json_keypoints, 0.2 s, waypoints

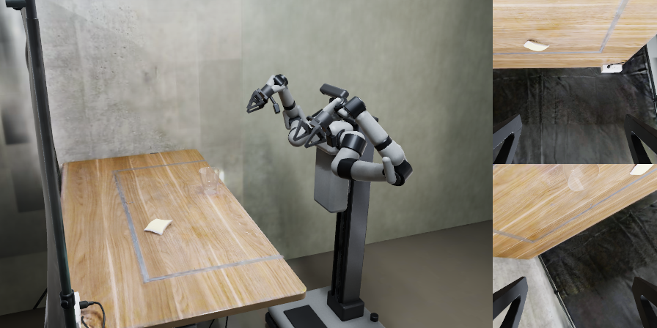R 326 -262 359, 77 1 -64, 33 86 40, 89. L 320 250 351, 77 0 -64, 1 100 2, 90. Base. Camera 1078 1677 849, -33 -88 -34, -93 36 0
{"right": {"points": [233.3, -262.7, 435.9, 307.8, -308.5, 337.2, 343.3, -214.9, 381.1]}, "left": {"points": [227.6, 249.0, 427.4, 320.7, 304.3, 352.1, 319.8, 194.8, 350.3]}, "base": [0.0, 0.0, 0.000]}

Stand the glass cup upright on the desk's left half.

{"right": {"points": [233.4, -262.7, 436.0, 307.8, -308.5, 337.3, 343.4, -215.0, 381.2]}, "left": {"points": [227.7, 249.1, 427.7, 320.7, 304.3, 352.2, 319.8, 194.9, 350.5]}, "base": [10.0, 0.4, 0.000]}
